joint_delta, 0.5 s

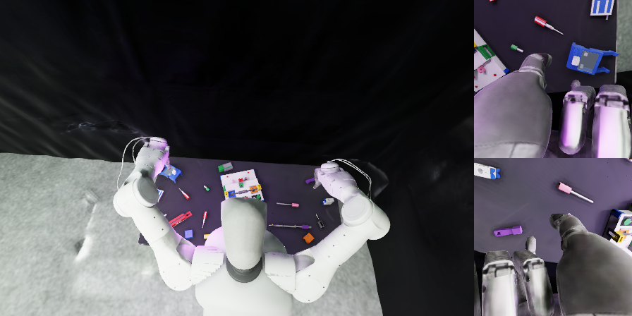R joints 145 -37 -83 86 -50 17 -7, 483 -392 213, -25 -5 -97, -90 37 22, 35, tips -40 -73 200, -38 -116 199, -18 -75 99, 1 -78 91, 19 -87 80. L joints 145 -35 -86 71 -46 33 -2, 504 444 258, -32 3 -95, 83 50 -27, 49, tips -48 68 199, -48 128 200, -17 75 101, 3 76 93, 21 82 84. Camera -86 36 1324, 53 2 -85, 8 -100 2

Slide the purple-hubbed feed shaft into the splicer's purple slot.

R522475478568472445474499 L500500500500500500500501t500500500
